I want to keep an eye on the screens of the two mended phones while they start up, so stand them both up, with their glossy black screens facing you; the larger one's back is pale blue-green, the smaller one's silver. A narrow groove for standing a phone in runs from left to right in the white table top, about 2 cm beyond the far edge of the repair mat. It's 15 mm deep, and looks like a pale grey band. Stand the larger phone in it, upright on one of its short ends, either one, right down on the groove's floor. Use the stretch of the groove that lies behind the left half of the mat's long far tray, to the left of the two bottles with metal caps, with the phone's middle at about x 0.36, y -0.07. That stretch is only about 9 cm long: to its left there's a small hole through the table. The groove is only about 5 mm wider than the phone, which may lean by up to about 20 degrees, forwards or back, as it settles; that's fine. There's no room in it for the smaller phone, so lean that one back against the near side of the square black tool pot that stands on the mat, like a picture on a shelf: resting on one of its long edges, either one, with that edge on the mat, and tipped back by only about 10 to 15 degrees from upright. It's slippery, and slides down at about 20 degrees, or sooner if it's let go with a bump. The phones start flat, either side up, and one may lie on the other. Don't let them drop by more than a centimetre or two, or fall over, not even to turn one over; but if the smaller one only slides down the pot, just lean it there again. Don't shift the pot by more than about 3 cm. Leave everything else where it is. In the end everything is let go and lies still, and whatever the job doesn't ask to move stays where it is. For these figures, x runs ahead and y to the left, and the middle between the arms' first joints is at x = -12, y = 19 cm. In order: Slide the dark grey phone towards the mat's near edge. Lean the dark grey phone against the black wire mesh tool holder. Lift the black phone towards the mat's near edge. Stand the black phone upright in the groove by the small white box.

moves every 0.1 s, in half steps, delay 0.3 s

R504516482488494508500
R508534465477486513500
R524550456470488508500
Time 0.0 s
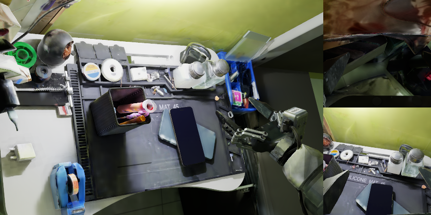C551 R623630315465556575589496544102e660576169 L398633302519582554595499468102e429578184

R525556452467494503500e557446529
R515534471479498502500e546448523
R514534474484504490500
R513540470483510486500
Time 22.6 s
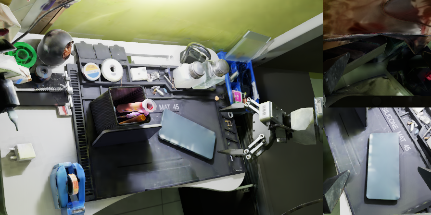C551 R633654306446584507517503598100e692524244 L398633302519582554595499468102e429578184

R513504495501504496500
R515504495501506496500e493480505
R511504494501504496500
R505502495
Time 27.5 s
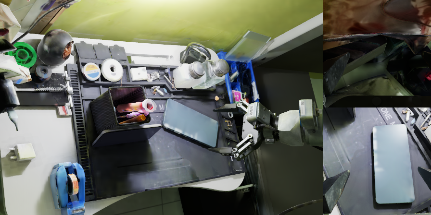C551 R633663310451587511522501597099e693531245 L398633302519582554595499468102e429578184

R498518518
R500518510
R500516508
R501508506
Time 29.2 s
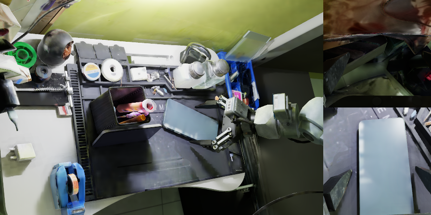C551 R630674314451586511522501598094e694546247 L398633302519582554595499468102e429578184

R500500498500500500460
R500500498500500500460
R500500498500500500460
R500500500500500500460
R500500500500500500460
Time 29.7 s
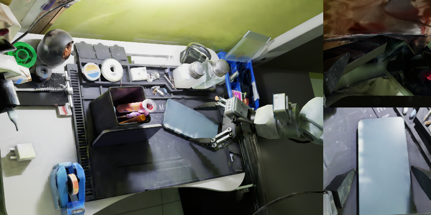C551 R630674314451586511522501597074e694546247 L398633302519582554595499468102e429578184

R498500500500500500460
R498488489499510506490
R497474479498520510490
R498476471495526511490
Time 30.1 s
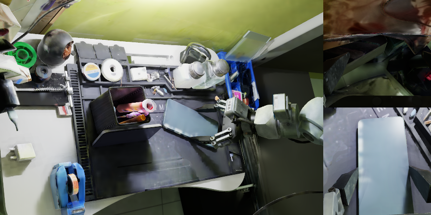C551 R630674314451586511522501597074e694544246 L398633302519582554595499468102e429578184

R493484466495530515490
R495492460493532513490
R495496458492534510490
R491496457494536509490
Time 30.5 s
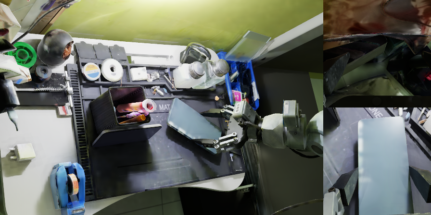C551 R630670311447583518538505592074e693536246 L398633302519582554595499468102e429578184

R492498455493536505490
R490498453492534500490
R489498457494534499490
R487500456497536495490
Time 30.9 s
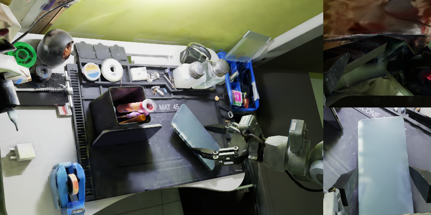C551 R630669304448581529561511578074e692528247 L398633302519582554595499468102e429578184

R487502456495536493490
R483500457496532491490
R485498464500528490490
R483498474499520496490
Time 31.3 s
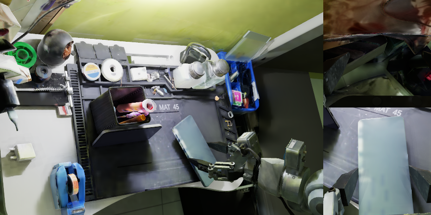C551 R631670296461583539580510559074e691524248 L398633302519582554595499468102e429578184

R486502479499516496490
R495504487502516492490
R489506483501516496490
R490502492500510498490
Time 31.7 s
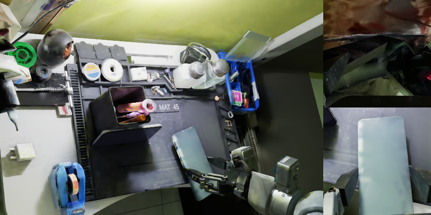C551 R630670290475586544590504542074e692526248 L398633302519582554595499468102e429578184

R493504494
R497508497
R498512498
R500510500
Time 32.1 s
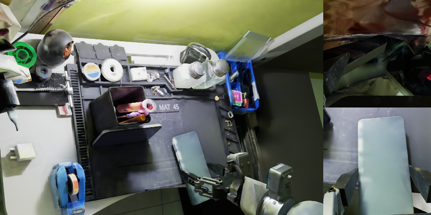C551 R629671287482587547594501534074e692530248 L398633302519582554595499468102e429578184

R500504502
hold
hold
hold
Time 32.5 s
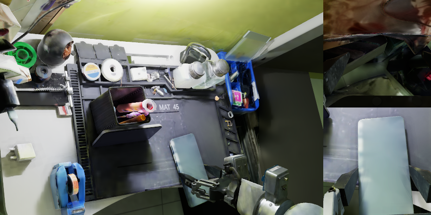C551 R629673286482587546594501534074e693532248 L398633302519582554595499468102e429578184

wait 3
R498500502500500500514
R498500502500500500514
R500500502500500500513
R500500500500500500505
hold
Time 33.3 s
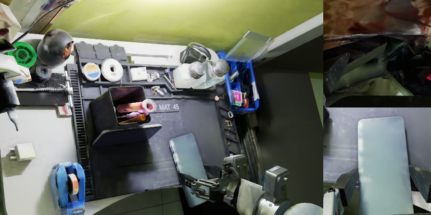C551 R629673287482587547594501534083e693532247 L398633302519582554595499468102e429578184

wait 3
R507480485502496498500
R513460468503490497500
R516468456504480491489
R513482462511472488489
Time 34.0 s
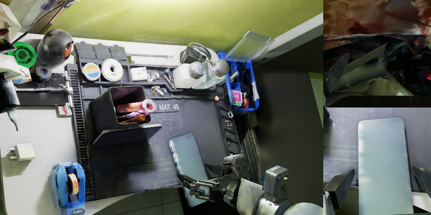C551 R629672287482586547594500535087e693531248 L398633302519582554595499468102e429578184

R516492463513470489483
R522496464515470489489
R525496469519472488486
R523498468519474488490
